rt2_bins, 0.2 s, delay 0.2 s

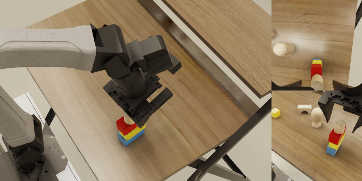R 239 -81 115, 32 4 -95, 11 -99 0, 74. Camera -8 -486 900, 31 47 -82, 84 -55 0

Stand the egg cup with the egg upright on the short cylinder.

0 135 144 151 127 127 126 1
